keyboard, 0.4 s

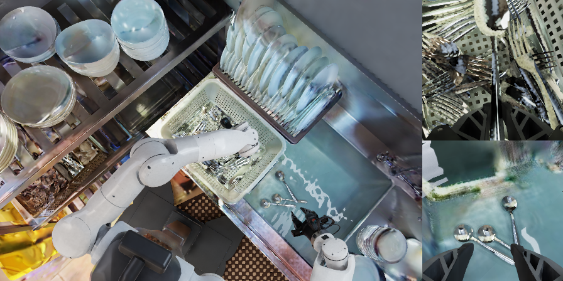R 357 1186 -45, -24 81 54, 92 0 40, 41. L 66 1142 262, -16 95 26, 85 0 52, 10. Camera 1367, 0 98 21, 100 0 0

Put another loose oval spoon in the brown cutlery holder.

R> x1 L> a2 r12 s33 x10
